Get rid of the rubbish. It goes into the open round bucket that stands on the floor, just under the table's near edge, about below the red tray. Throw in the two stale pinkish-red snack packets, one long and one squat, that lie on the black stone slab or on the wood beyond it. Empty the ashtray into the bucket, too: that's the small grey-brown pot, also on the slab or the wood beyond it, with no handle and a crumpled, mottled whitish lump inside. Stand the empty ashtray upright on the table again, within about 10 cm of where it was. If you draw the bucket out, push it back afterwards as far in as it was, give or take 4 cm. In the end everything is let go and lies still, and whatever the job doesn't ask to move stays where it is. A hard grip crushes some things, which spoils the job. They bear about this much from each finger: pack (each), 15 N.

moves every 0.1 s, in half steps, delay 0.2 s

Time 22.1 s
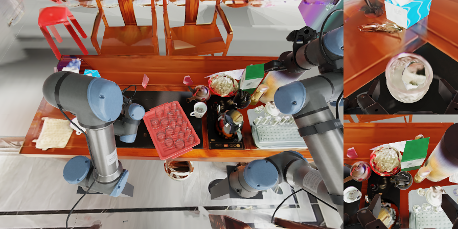C562 R602644380501588548600500498087 L406735399441562552566500575087

L485518514
L486516512
L488512513
L489512512
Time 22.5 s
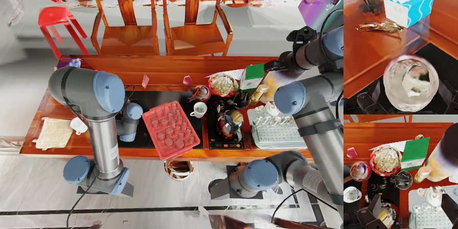C562 R602644380501588548600500498087 L403738401441562552566500575087

L490512510
L495508506
L498504503500500500460
L500500503500500500460
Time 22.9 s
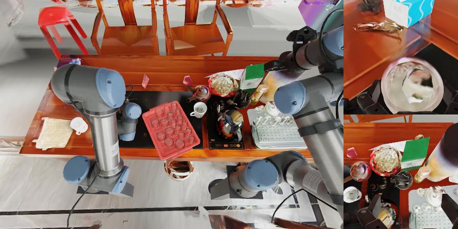C562 R602644380501588548600500498087 L401740403441562552566500575087

L500500500500500500460
L500500500500500500460
L500500500500500500460
L500500500500500500460
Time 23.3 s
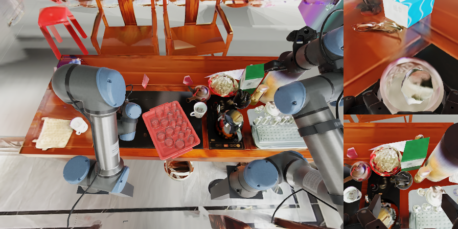C562 R602644380501588548600500498087 L401741403441562552566500575078

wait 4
L500488500
L500476500
L500466500
L500466500
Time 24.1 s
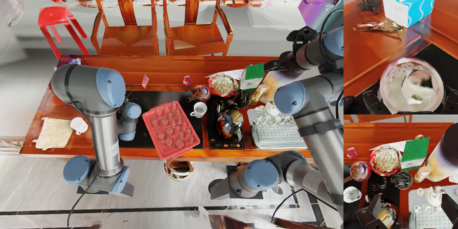C562 R602644380501588548600500498087 L401741403441562552566500575078

L500476500
L500486500
hold
hold
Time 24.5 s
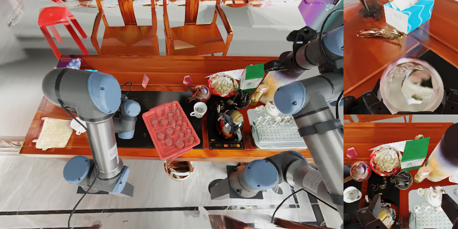C562 R602644380501588548600500498087 L401735403441562552566500575078

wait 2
L509494504500504503490
L539480511502514507490
L584458520504530511490
L632436521508544516490
L672414513510556520490
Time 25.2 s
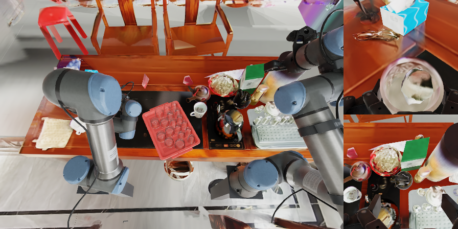C562 R602644380501588548600500498087 L405733404442560555570501572078

L702400496514562525490
L723388472515568526490
L735380443520568527490
L730376415521568526490
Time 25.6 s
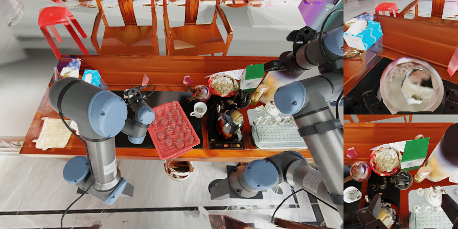C562 R602644380501588548600500498087 L436717405458549576590508544078

L717378390523564522490
L691386373521558518490
L661396368521550516490
L626412377518540513490
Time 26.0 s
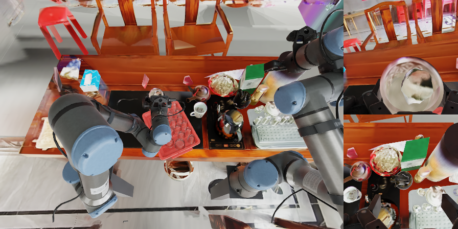C562 R602644380501588548600500498087 L476696389488533593598520506078

L588432401513530510490
L553458435509518504490
L523480472504508501490
L508496493
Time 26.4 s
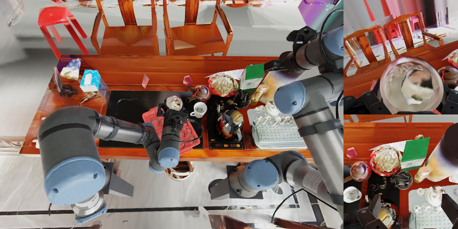C562 R602644380501588548600500498087 L498681369509524597595528484078

L502500501
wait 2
L513506492500504500490
L547524467500512503490
L591552428504524505490
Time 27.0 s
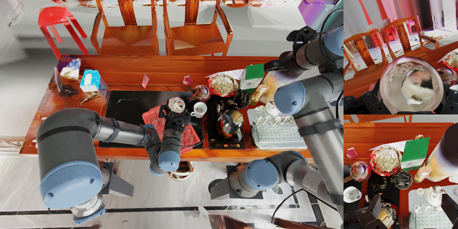C562 R602644380501588548600500498087 L500680367511522597594528483078

L629582384507536508490
L644610340510544510490
L638632304512548511490
L619650277513550510490
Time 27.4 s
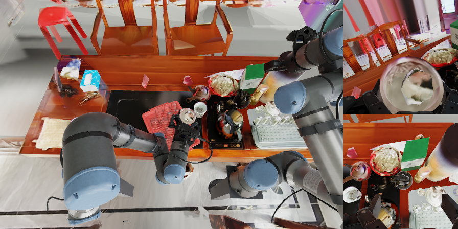C562 R602644380501588548600500498087 L517690352526520594590532469078

L587658268514550508490
L552656277512546507490
L520642303511540506490
L497614346509530504490
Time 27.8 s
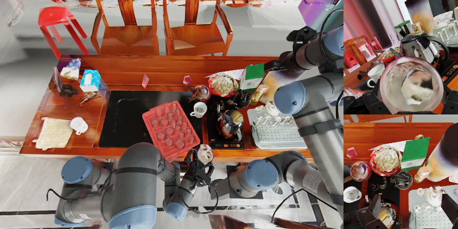C562 R602644380501588548600500498087 L537716313553515584574540446078

L493574402506520502490
L495534456503508502490
L498508489
hold
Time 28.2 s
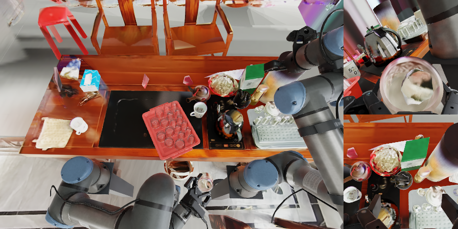C562 R602644380501588548600500498087 L538735287566513574563544436078

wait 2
L502506501
L511524506500500497490
L522554514498500496490
L532586524496500495490
